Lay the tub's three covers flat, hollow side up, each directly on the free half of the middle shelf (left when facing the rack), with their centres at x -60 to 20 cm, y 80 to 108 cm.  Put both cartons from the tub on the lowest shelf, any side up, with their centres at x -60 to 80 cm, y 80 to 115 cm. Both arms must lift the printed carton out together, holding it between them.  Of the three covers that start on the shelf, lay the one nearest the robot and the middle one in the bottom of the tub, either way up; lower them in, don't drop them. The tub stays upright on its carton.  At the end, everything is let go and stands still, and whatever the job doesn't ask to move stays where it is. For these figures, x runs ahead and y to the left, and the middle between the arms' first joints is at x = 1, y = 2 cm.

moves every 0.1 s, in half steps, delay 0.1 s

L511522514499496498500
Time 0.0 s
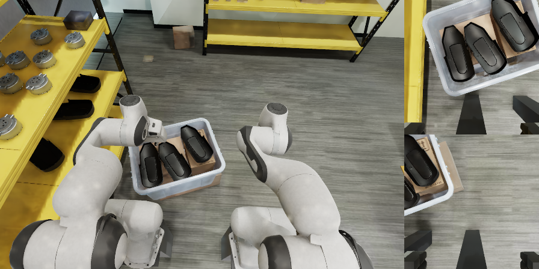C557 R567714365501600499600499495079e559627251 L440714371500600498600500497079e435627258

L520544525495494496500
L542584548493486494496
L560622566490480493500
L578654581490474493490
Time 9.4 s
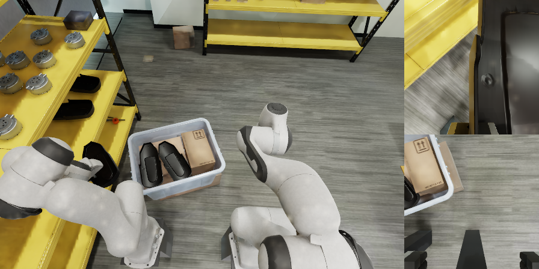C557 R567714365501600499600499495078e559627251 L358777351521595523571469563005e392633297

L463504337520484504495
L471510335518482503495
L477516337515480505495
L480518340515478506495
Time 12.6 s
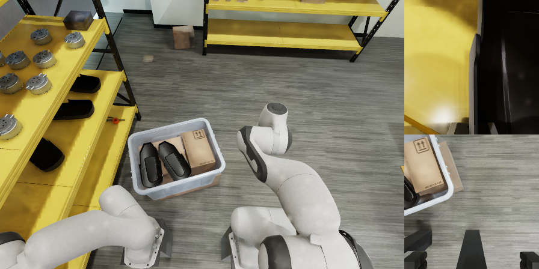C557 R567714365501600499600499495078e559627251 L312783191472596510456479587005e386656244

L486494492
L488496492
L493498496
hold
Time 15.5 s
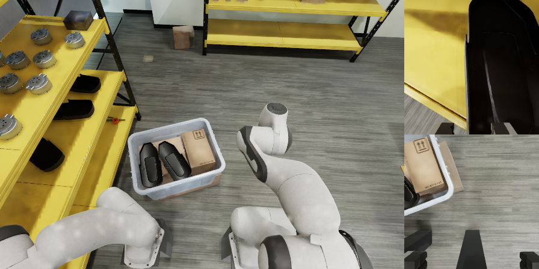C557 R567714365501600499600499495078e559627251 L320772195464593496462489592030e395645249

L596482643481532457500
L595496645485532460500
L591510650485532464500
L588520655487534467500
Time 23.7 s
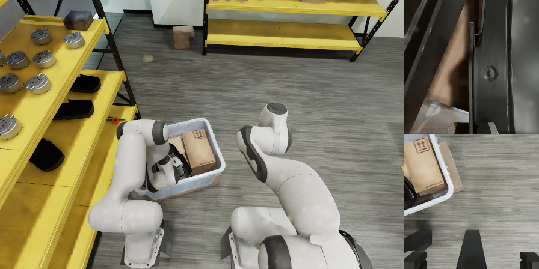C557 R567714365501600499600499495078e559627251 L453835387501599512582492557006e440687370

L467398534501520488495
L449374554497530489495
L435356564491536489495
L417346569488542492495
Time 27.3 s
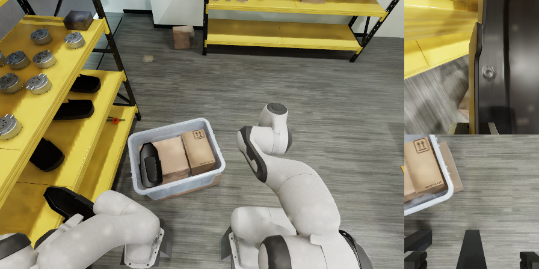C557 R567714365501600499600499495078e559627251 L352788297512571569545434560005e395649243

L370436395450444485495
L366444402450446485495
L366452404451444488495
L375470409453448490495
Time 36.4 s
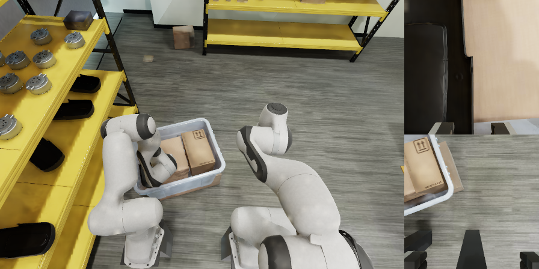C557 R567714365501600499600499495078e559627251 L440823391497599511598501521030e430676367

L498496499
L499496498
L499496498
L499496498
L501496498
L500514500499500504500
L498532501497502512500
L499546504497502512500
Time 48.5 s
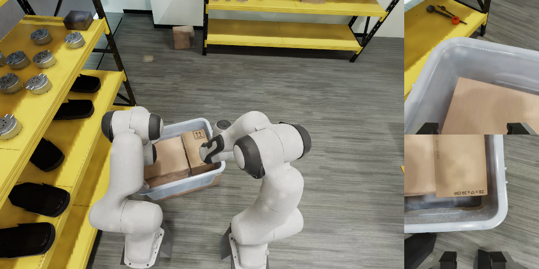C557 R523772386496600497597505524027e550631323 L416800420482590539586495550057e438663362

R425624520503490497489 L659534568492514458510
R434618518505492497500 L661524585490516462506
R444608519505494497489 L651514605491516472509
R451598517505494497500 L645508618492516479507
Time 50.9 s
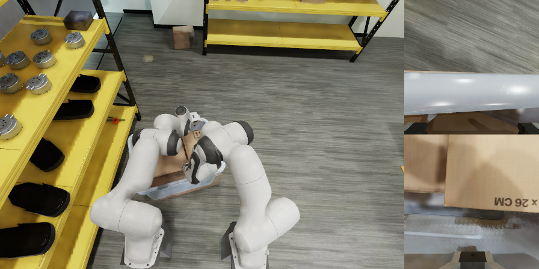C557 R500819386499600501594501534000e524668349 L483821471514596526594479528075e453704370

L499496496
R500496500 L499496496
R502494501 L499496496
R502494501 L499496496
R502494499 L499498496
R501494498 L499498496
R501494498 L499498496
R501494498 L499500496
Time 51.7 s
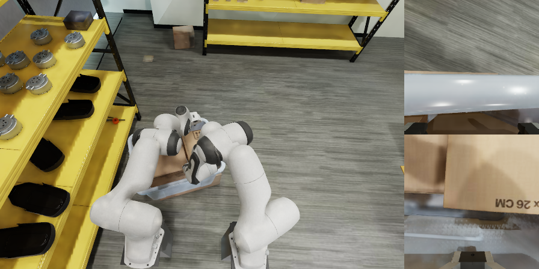C557 R500819386499600501594501534000e524668349 L483820472513596525594480528075e454704370

R501494498
R501494498
R501494498
R501496498
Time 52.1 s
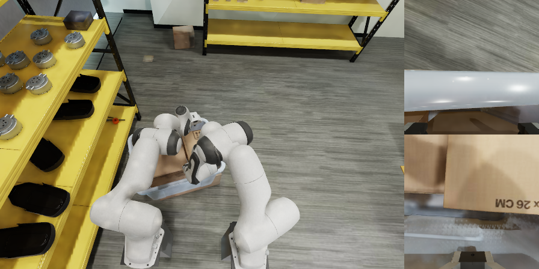C557 R500819386499600501594501534000e524668349 L483820471513596525594480528075e454704370

R501496498
R501498496
R503498497
R503498497
R496510493 L501514504499500498500
R486524490 L503528505497502497500
R486538492 L503542505
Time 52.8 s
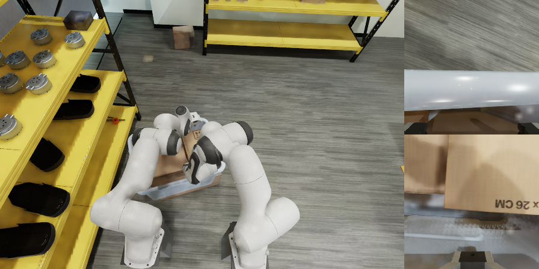C557 R500819386499600501594501534000e524668349 L483820471513596524594480528075e454704370

R487550494 L503552509
R490566497 L504562514
R491578503 L504568516
R491578510 L506560516
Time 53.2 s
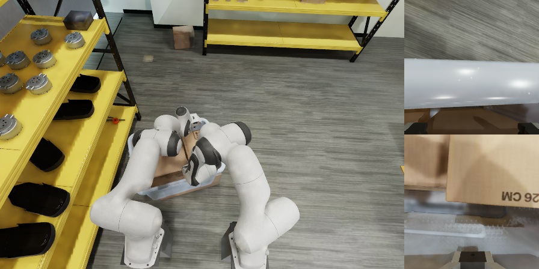C557 R499823384500600500594500535000e522671350 L482826469513597522594481528075e453708369

R490574512 L506548516
R490564514 L508540517
R490554514 L508534515
R490540514 L508526515
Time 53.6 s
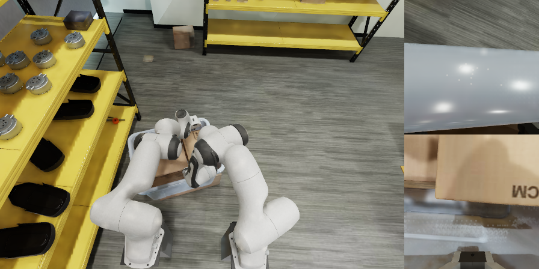C557 R499829384500600499594501535000e521676351 L482830470513597522594481528075e453713369

R490532512 L507520512
R490526512 L508518507499504496500
R490524512 L510518501495506494500
R490524514508500502500 L512522489486512492500
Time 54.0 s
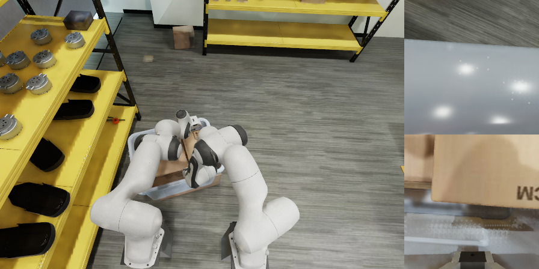C557 R499830384499600500594501535000e521678352 L482831470513597522594481528075e453715369

R492522514510500503500 L515526477476518489500
R492518519517502505500 L518530466469522485500
R495514524521502506500 L518534459463524483500
R496510528527502506500 L518534461466522482500
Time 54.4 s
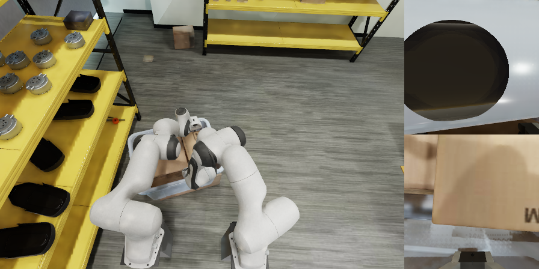C557 R498832386497600505594501535000e520681352 L484832466516598507595482524075e452715369

R497508530529502507500 L516536465470520483500
R500508523522502504500 L511534483484514485500
R501504523516502503500 L510534486491512489500
R505502524510502501500 L510534488497510491500
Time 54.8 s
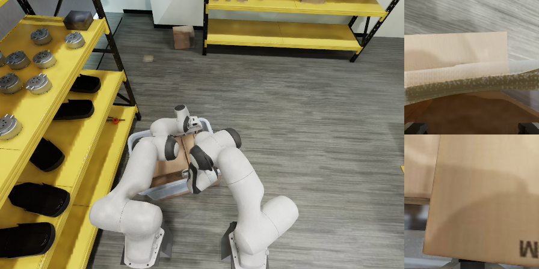C557 R497833387493598516594501535000e517684351 L485833462521597492596481521075e450719369

R505500524506502500500 L508532488497508491500
R505500524506502500500 L506530487498508493500
R505500524506502500500 L504530487498508493500
R503500524506502500500 L504528487498508493500
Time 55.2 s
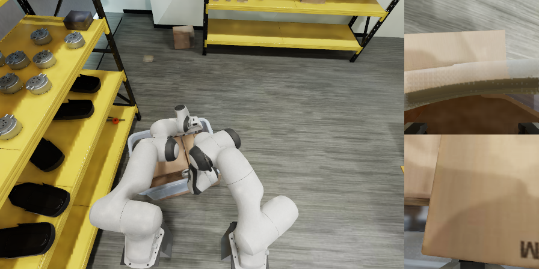C557 R497833387493598517594501535000e516685351 L485833462522597492596480520075e450720368

R503498524506502500500 L504528487497506495500
R503498524 L504526487497506495500
R504498522 L505524485497504497500
R504498522 L505522485
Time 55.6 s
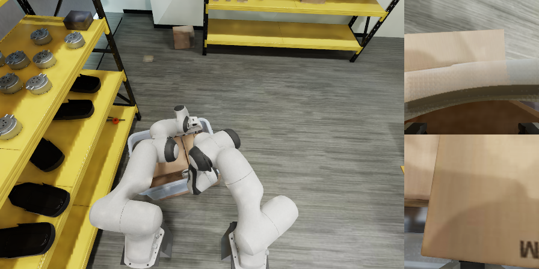C557 R497833388493598517594501534000e516685351 L485834462523597492596479519075e449722368

R504498522 L505520485
R504498522 L505518485
R504498522 L505516485
R504498522 L504516487
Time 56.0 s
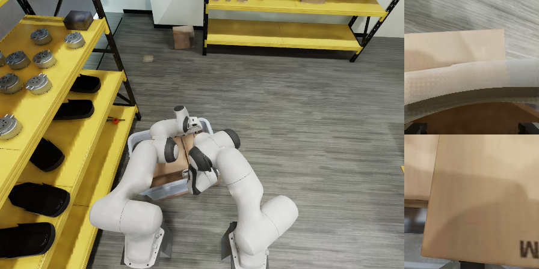C557 R497833388493598518594501533000e516685350 L485835462524597492596478519075e449723368

R504498522 L504516487
R504498522 L504516487
R504498522 L504516487
R504498522 L504516487
R504498522 L504516487
R504498522 L504516487
R504498522 L504514487
R506476529507496498500 L501490482498508499500
R511452534511494497500 L499466477498512501500
R511428533513490498500 L500440473498518501500
R509404532518488497500 L501412467495524503500
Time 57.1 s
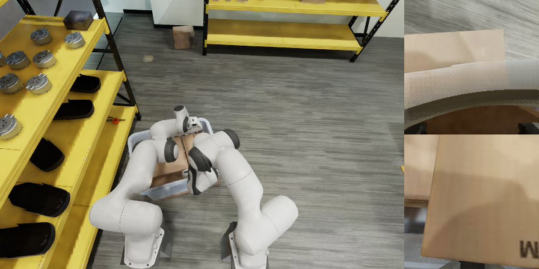C557 R497833388493598519594500534000e515685350 L485834463524597492596478517075e449721368

R510372524520486497500 L509382455491528502496
R509350517521486498500 L516360444489530501500
R515330505521488500500 L524342426486532498491
R521318494519488499500 L527330410482530497500
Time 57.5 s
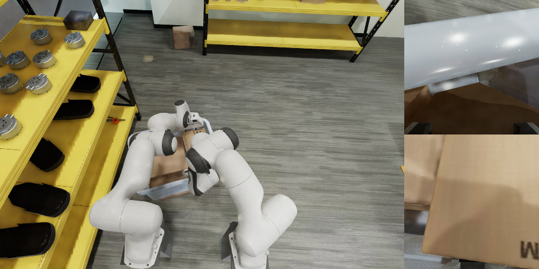C557 R498822388492596525592497538000e513676345 L487820463523597491597477508068e448708370

R527312485516490501500 L527324395479528492491
R532310482516490501500 L523324386478526491493
R534308483514490502500 L517324380477520487490
R536306485514488502500 L511328378477516485495
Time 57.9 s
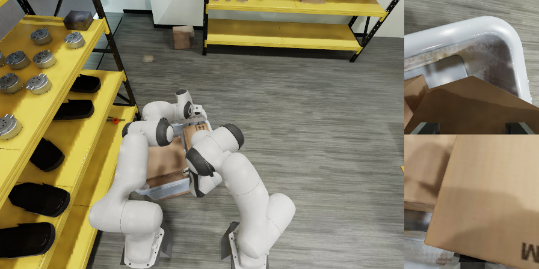C557 R499801382490595531590496542000e515658336 L493796459526595485596473498054e446686369

R527304502513484504500 L489332388478504481487
R518302518512480503500 L470334397480496477500
R496318549510472503500 L425362422486482477493
R477334572510466503500 L390390441489472480500
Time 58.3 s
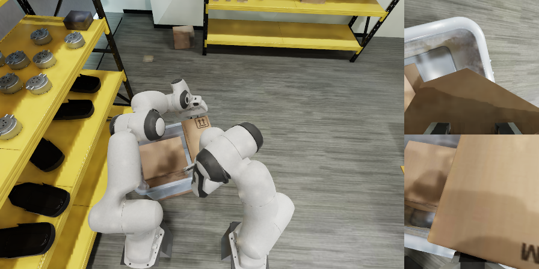C557 R500779379487593533587495548000e525640324 L493771454537591481593463501037e439668364

R458364592508460500500 L362428451494462484500
R453390603509456498500 L354456459496458484500
R442416606509454497500 L355476455500456485500
R434432604510452495500 L361484449500456485500
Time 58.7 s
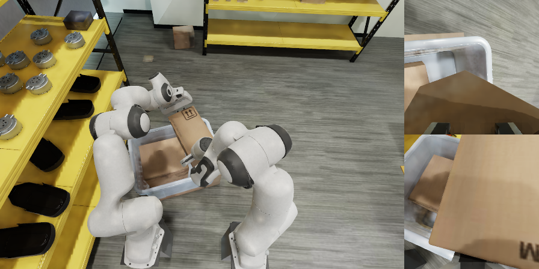C557 R494763385480593530578496563000e539630317 L471759457548587491587454519037e427657358

R423444590510452495500 L367484434501458484500
R414448579510450495500 L371480420501460484500
R405454562509448497500 L376476403501462484500e464418418
R400458550509448497500 L382474390501464484500e470416412
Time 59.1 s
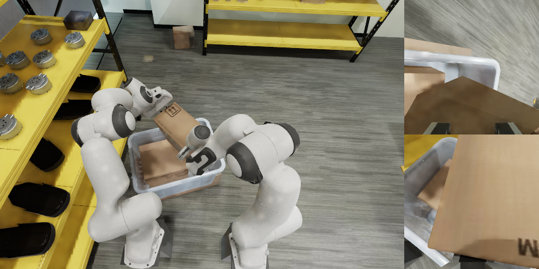C557 R484756393478594526560492580000e545630320 L442758456558581508573444540037e415652351

R399462537509448497500 L389472375503466484500
R398462528509448497500 L393470366503468484500
R397462518509446497500 L401472354501472484500
R395460509507446496500 L409474348501472484500
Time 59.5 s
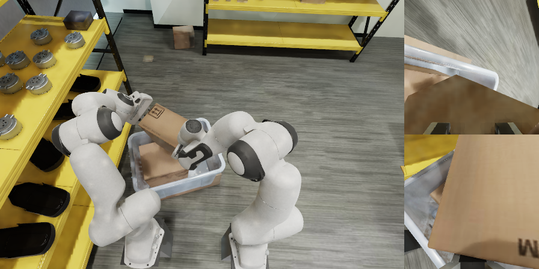C557 R474753393476595522541490591000e545631322 L419755446562575523558436550037e407646342

R396460499507448498500 L422474341502476480500
R396460492507448498500 L431474338502476478500
R394460484508448500500 L439476332505478476500
R393460475508448502500 L446476330505478476500
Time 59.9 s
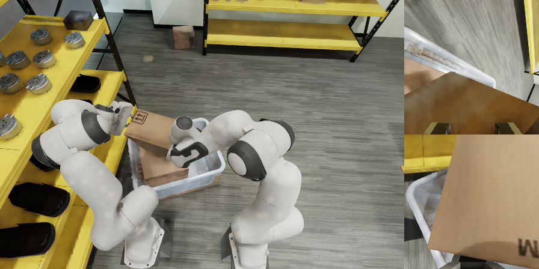C557 R465750390475595517522488597000e544631323 L402754432565568534545429555037e402640332

R393462466505448504500 L455480326505480476500
R391462460505448504500 L462480326507480477500
R391462453503448505500 L470482326509480478500
R389464446503450505500 L476482328511478476500
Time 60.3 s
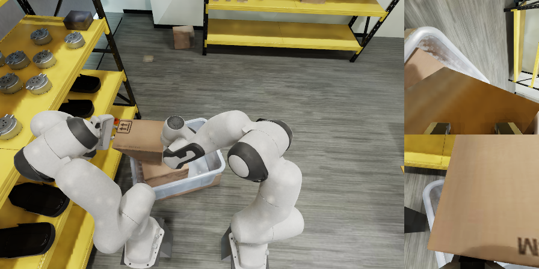C557 R455745384474596513499486599000e544631322 L383753408567557548527422556037e398636320

R386466439500450506500 L481482330511478476500
R384468433498450508500 L487484331513478479500
R384472426495450509500 L492484335514476481500
R383474422493450508500 L496484338515474484500
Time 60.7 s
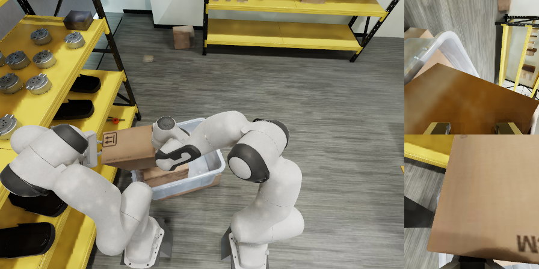C557 R446742377473596509481486597000e543631322 L372753388565548559512417554037e396634311

R383480416491450510500 L501484342515472486500
R380482411488450511500 L501482346514470487500
R380488406486448513500 L503482349514468489500
R379492400483448514500 L504482351515466492500
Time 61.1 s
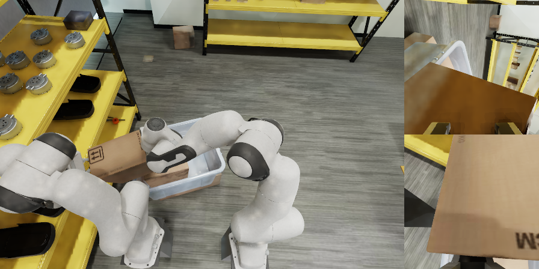C557 R436739369471596502462487592000e541633325 L362754364557539572498413549037e393633302

R386498400481448515500 L512484353512464495500
R391504397479446515500 L519486358511460497500
R397510397475444514500 L528488362510458501500
R401514398473442513500 L533488366510454503500
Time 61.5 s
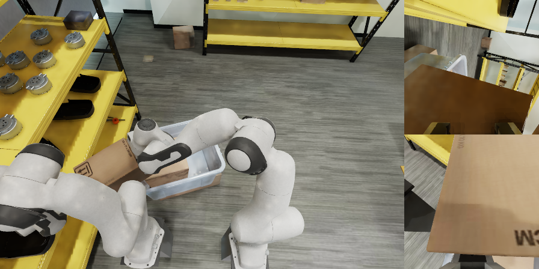C557 R426739361469594490444490582000e539638331 L355756340541534585486411543037e391633293

R394520398471440512500 L532492370509450505500e542476458
R389526396469438512500 L529496373509446505500e533482458
R378536389470436510500 L525506372508442507500
R371544385469432507500 L521516371510442507500
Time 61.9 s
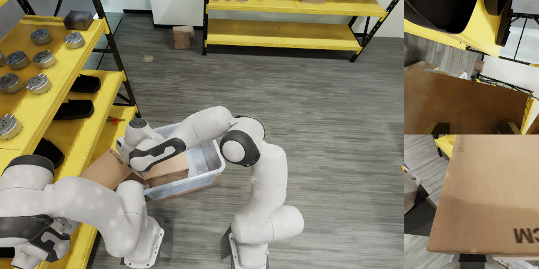C557 R416742354471592474426495567000e535647339 L353759316517533593477410536037e392633284

R369552380469430507500 L528532371512440508500
R367558378471428506500 L535548373514440508500
R377572378472428504500 L548574385516440511507
R386582379472430504500 L556590395515442513507
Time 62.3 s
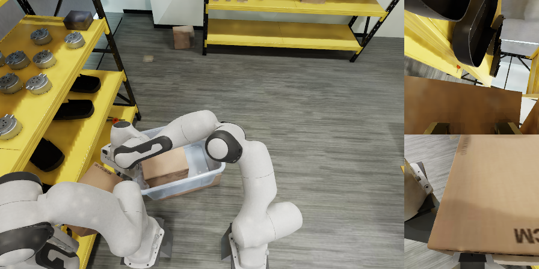C557 R403750345481587455409501542000e523664345 L352763291484531594472407525037e390636274

R401598377470438504500 L558614415513450514515
R414612375467446505500 L554632430510456515512
R433626374467462505500 L541650454509468517515
R449636375467474507500 L529664471507476519510
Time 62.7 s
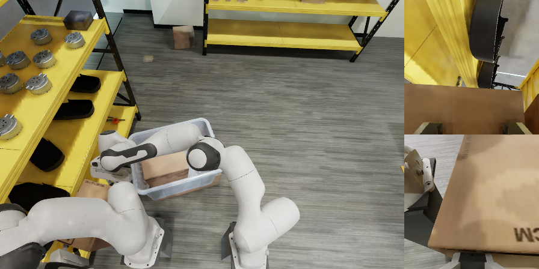C557 R393765337494581442402505517000e508684343 L357777271454525585474404514051e382650259

R467638386469486507500 L517672499506484521516
R480632396469494507500 L506678521508490523511
R478624412472502510500 L489676538509492526515e455710449
R471618421473506513500 L474676546512492529510e470714460
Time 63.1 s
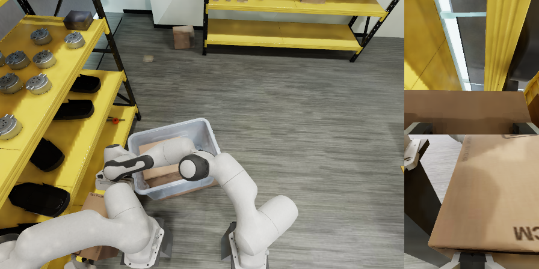C557 R392791331495575434401506514000e501704340 L358800265441517579482402508068e374674245

R458602436481514513500 L452658565513500527507
R449588447490520514500e466570444 L433642578514510525500
R439566453499528512500e467542449 L415614590509522517500
R433546451505530510500 L403592596506530514500
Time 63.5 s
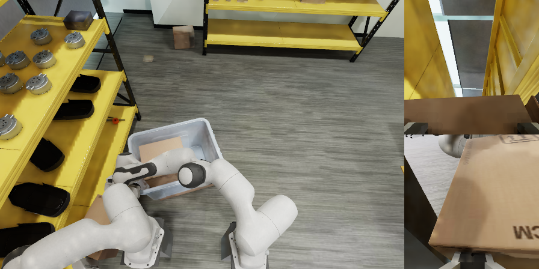C557 R392813332484572432403503526000e500718337 L348821271439503579495400500074e370700242

R432524449510534507500 L400572600502538507500
R433512445510538503500 L399564602499544502500
R434506441506538500500 L407558598496548499500
R436502435505538497500 L414556594495550496500
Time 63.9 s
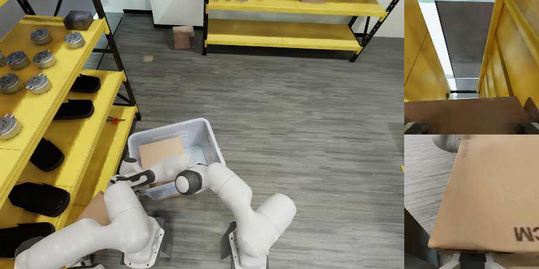C557 R386823335469577445411497546000e498722333 L331829285451495587501400495074e366713249

R440496436505534497500e461486449 L430552582493546496500
R443492439505532497500e459484446 L444550575493542496500
R448486443505526497500 L459546563493536496500
R448476449505522497500 L465544554493532496500
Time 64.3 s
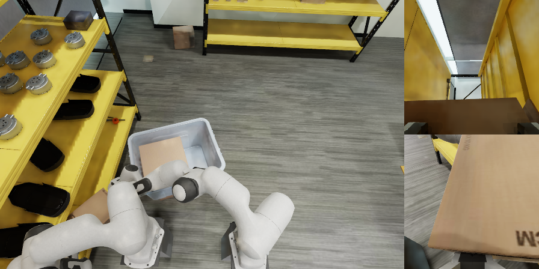C557 R382829334461581457422496563000e495724328 L316833298469496595501400496074e363720259

R453482455502520499500 L474540545493528496486
R456492460501518498500 L477536541493526496486
R460500459498512499500 L483530524493520496470
R462508460497506503500 L483526508493514496485
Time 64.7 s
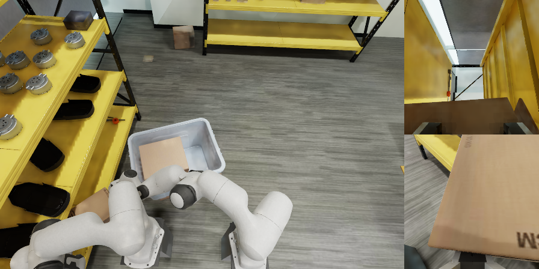C557 R380832333459584465430495571000e493725323 L310835305480496598501400496049e362726265

R464502460496502505500 L492522498493510496489
R469498464494500505500 L504524495493508496509
R474492467495500503500 L506522493493504496500
R476486470493500502500 L506518493493504496500
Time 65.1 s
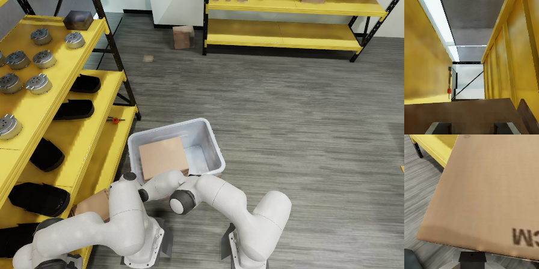C557 R378834332458584467431494573000e492729319 L308836306484497599501400497035e363729266

R476484468493498502500 L506518493493504496500
R479484467493498502500 L504518493493504496500
R480484469493498502500 L504516493493504496500
R483486472 L507514496495504496500
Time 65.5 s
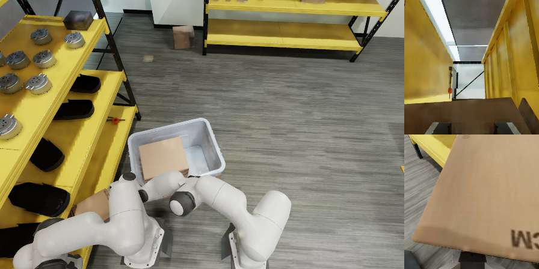C557 R377834331458584467431494572000e492730318 L308837306484497599500400497035e363729266

R485488473 L509512498497504497500
R486488475 L509512498
R486490475 L509512498
R486490475 L511512499
